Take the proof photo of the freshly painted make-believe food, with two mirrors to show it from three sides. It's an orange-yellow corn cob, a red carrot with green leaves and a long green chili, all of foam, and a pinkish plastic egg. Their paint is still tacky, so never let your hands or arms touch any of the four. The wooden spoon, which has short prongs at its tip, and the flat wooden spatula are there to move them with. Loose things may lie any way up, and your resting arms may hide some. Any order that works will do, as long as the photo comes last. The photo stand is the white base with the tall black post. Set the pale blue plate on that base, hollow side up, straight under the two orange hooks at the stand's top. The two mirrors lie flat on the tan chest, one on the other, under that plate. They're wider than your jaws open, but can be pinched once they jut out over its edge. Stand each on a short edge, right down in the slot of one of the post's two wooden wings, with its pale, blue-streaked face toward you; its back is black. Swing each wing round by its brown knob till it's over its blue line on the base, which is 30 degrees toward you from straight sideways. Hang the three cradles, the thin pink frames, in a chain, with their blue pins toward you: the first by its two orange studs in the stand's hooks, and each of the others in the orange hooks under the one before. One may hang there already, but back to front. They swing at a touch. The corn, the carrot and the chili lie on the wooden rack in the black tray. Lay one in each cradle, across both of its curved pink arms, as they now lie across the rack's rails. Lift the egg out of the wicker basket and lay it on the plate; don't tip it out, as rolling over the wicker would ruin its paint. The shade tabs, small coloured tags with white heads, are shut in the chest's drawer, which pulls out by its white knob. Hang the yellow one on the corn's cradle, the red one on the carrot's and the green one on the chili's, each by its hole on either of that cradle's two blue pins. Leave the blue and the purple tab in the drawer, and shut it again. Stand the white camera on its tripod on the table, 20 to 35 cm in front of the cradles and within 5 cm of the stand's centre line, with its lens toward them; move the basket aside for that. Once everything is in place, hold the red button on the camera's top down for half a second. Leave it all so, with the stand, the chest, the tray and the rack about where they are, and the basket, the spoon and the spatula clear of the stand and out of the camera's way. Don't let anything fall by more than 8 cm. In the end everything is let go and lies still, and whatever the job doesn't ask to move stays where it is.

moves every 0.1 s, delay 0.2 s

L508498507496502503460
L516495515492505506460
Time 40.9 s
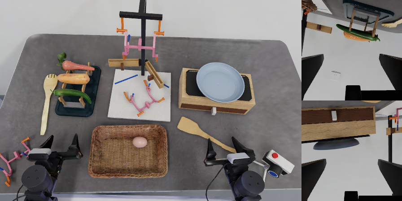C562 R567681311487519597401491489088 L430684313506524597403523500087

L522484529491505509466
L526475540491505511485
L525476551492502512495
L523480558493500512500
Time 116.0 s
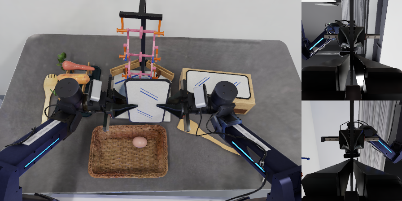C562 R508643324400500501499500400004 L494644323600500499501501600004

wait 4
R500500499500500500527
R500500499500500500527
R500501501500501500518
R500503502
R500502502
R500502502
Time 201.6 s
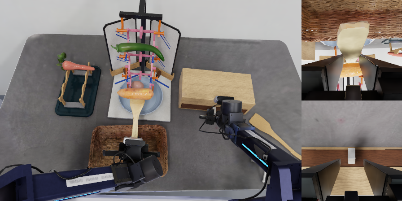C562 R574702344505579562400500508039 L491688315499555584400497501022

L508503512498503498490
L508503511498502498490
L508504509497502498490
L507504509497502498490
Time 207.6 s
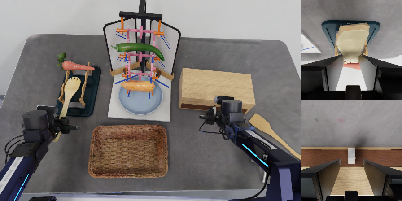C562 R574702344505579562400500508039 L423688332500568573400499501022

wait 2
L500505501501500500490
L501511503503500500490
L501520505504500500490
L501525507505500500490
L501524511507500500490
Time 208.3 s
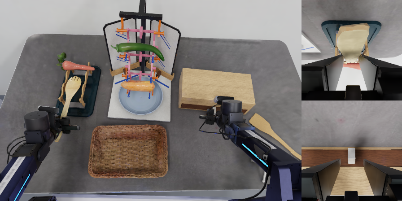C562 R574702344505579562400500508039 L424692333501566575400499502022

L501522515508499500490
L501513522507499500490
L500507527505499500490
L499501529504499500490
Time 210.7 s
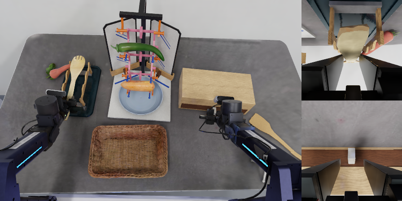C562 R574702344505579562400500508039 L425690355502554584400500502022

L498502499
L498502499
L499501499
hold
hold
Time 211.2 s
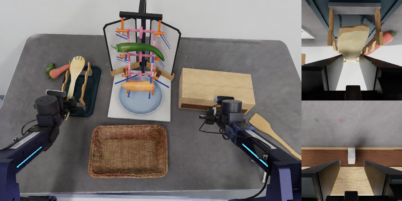C562 R574702344505579562400500508039 L425691355501554584400499502022

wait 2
L495499490
L489498480499499500490
L482498470498499498490
L479500466497499497490
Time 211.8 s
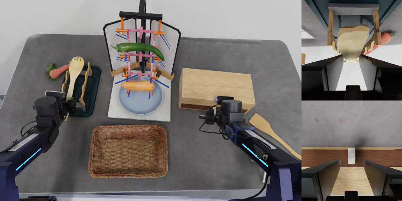C562 R574702344505579562400500508039 L423689352500554584400499500022

L475503469496500491490
L471505473495501486490
L470509479494502479490
L471512483495503475490
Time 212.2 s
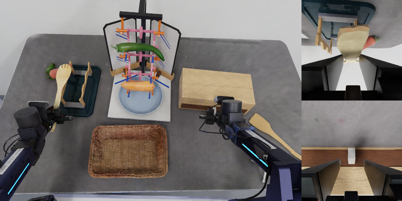C562 R574702344505579562400500508039 L413689342501556583400506497022

L481516490497503474490
L492520494498503475490
L503523498500503479490
L508521501502501482490
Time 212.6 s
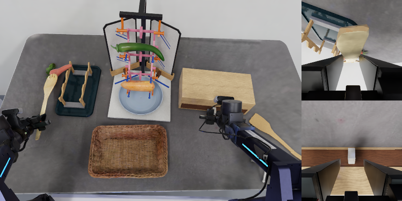C562 R574702344505579562400500508039 L401697336519560578408539493022

L511519502503501486490
L510517502502501487490
L507508502502501492490
L505501501502501496490
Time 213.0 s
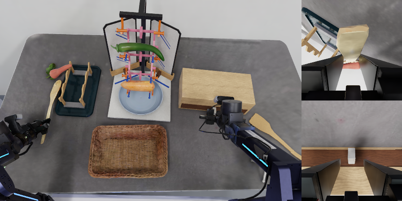C562 R574702344505579562400500508039 L403706336529555578417555492022

L503498500
L504499499
L504499498
L504500498
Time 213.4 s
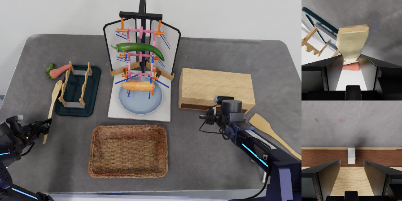C562 R574702344505579562400500508039 L403706336530554579418557493022

L502500499
hold
hold
hold
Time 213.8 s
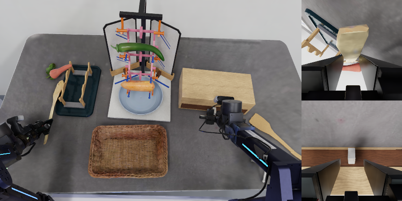C562 R574702344505579562400500508039 L404706336532553579419558494022

hold
L501500506
L501500511
L501499519
L500499525
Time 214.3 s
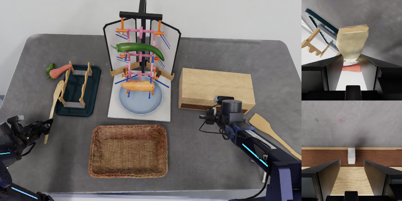C562 R574702344505579562400500508039 L405706338533552578419559495022

L499500526
L498501525
L498501524
L499501524
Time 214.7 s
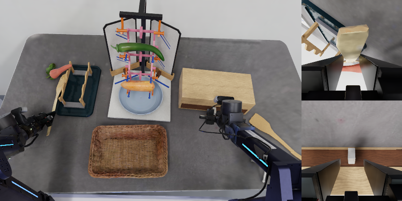C562 R574702344505579562400500508039 L406706347533552578419558496022

L499501520
L498501517
L498501510
L498501505
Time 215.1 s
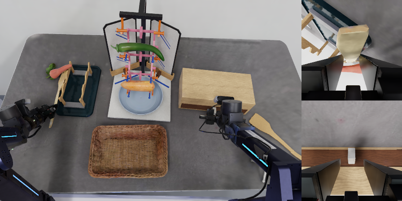C562 R574702344505579562400500508039 L406706354533552578419559495022

L498501501
L498501501
L498501501
L498501501
L498500501
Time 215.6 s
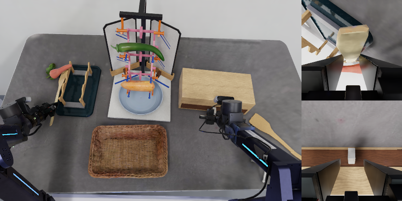C562 R574702344505579562400500508039 L406706355533553578419558495022

hold
hold
hold
hold
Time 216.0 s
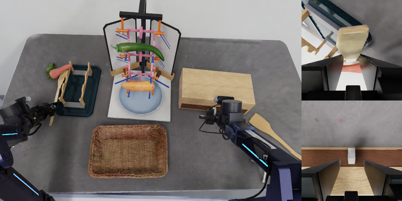C562 R574702344505579562400500508039 L405706355532553579419558494022

L498502500
L496503501
L493503500
L492502500
L493501499
L494501499
L494500499
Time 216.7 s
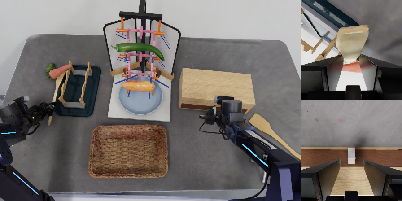C562 R574702344505579562400500508039 L402707356531553579419558493022

L494500499
L495500498
L494501498
L494501499
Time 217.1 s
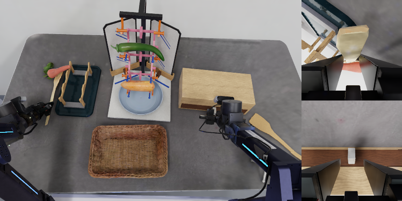C562 R574702344505579562400500508039 L400707356531553579419558493022

L494500499
L497500499
hold
L502500498
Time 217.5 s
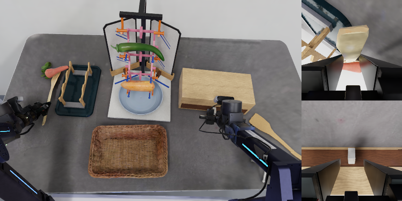C562 R574702344505579562400500508039 L397707356531553579419558493022

L502500499
L502500499
hold
hold
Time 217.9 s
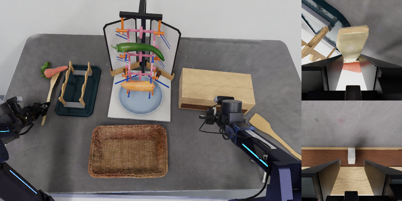C562 R574702344505579562400500508039 L397707356531553579419558493022

hold
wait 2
L498500500500501503490
L496501500500501506490
L493502501500501510490
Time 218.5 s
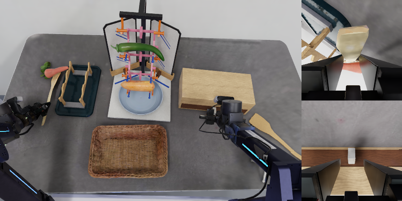C562 R574702344505579562400500508039 L397707355532553578418557495022

L490502501500500512490
L489503501501499514490
L490504500501499515490
L491504500501499515490
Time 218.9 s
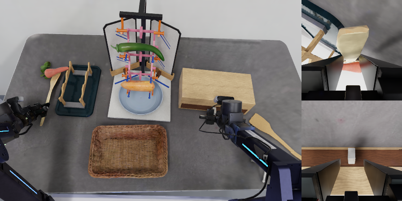C562 R574702344505579562400500508039 L395708355527556578412547496022

L491504501501499515490
L491504501502499515490
L491504501503499515490
L492503501503499515490
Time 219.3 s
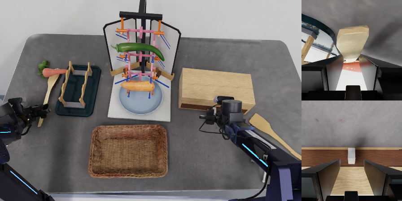C562 R574702344505579562400500508039 L393710355519558579406534498022

L492503501503499515490
L493502502504499515490
L493502502504499515490
L493501502504499514490
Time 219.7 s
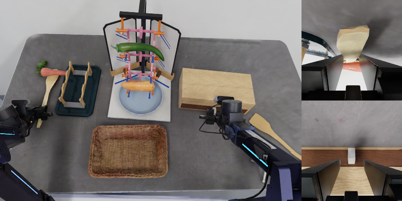C562 R574702344505579562400500508039 L391712355508558581401515499022

L493500502504499513490
L495499502503499509490
L496497503502499505490
L497497502
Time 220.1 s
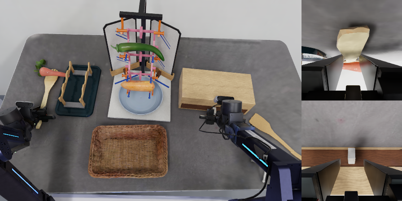C562 R574702344505579562400500508039 L390713355500556583400501500022

L498498502
L498498502
L498498501
L498498501
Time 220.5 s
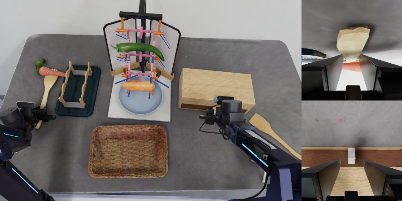C562 R574702344505579562400500508039 L390713355500556583400500500022

hold
hold
hold
hold
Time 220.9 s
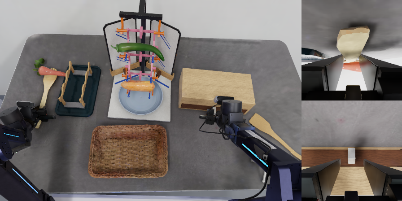C562 R574702344505579562400500508039 L389713355499555583400499499022

hold
L500496500
L499492500
L499489500501500499490
L498488499
L499487499502500499490
L500486499
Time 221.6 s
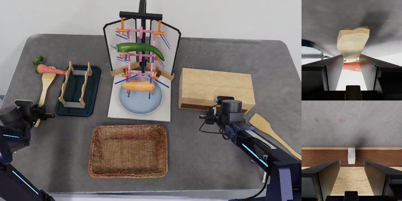C562 R574702344505579562400500508039 L389709356498554584400498499022

L500482498
L501479497
L501476498
L501476498
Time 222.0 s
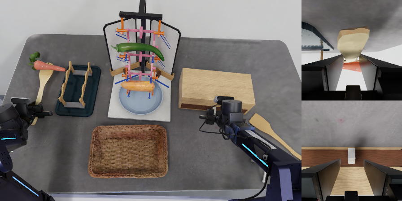C562 R574702344505579562400500508039 L389701355498552585400498498022

L501477497500501499490
L501478496
L501483497
L501486498
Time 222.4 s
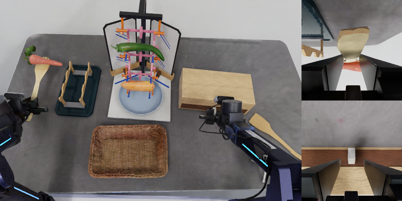C562 R574702344505579562400500508039 L388692355498551586400498498022

L501493499
L501497499
hold
hold
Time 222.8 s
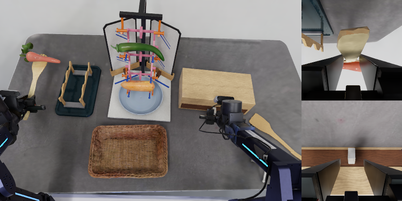C562 R574702344505579562400500508039 L388688354498552585400499498022

hold
L503498497
L506497493500502499490
L510496487500503499490
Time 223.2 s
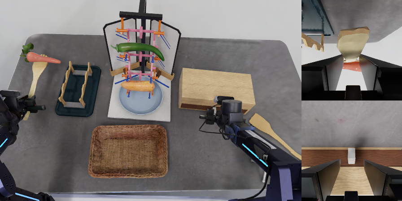C562 R574702344505579562400500508039 L389688354498552585400499499022

L513497483499503500490
L517495478499504500490
L519494474499504500490
L523493471499505500490
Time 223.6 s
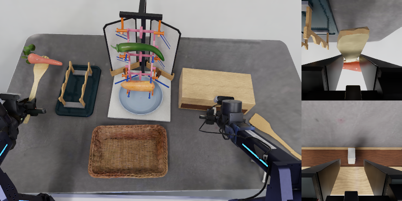C562 R574702344505579562400500508039 L392685348500551586400499501022

L525493470499505500490
L527493470499505500490
L529493471499505500490
L530494472499505499490
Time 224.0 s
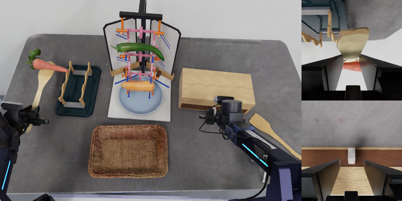C562 R574702344505579562400500508039 L400681338504551586400499505022

L531494473499504499490
L532494474498503499490
L532494475498502499490
L530495475
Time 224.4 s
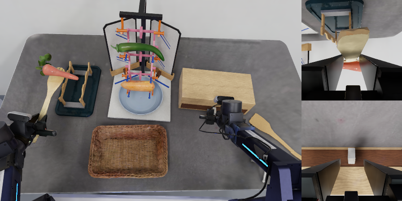C562 R574702344505579562400500508039 L411677328509550586401498512022

L531495476
L531495478
L530495479498498499490
L529494481498497499490
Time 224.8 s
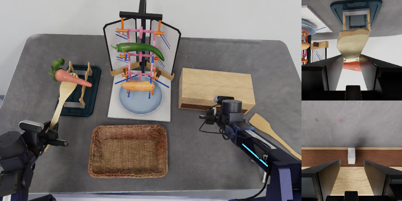C562 R574702344505579562400500508039 L426673319513550586401498516022

L529492482499495499490
L528490484500494500490
L526490486500492500490
L526489488500491500490
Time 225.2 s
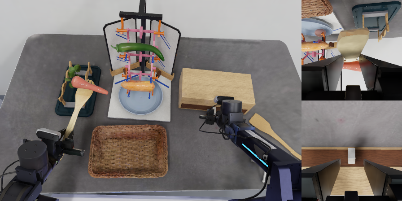C562 R574702344505579562400500508039 L439671312515552584402499518022

L526490489501491500490
L526489490502490499490
L527489491502490499490
L528488492502490499490
